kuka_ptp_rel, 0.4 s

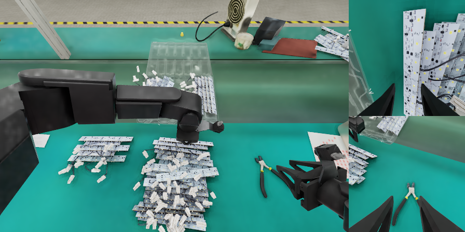R joints 44 25 -16 -135 -29 13 47, 306 -262 125, 67 24 -71, 34 -94 0, 38. L joints 57 -15 -97 89 59 -16 -77, 425 -10 30, -9 1 -100, -99 9 10, 38. Torso joints 59. Base. Camera 217 26 544, 50 1 -87, 1 -100 -1

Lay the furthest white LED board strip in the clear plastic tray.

R: GRIP(38.5)
L: PTP_REL {A1 0.60, A2 0.19, A3 -1.99, A4 -0.01, A5 0.71, A6 0.72, A7 1.30}
L: GRIP(37.9)
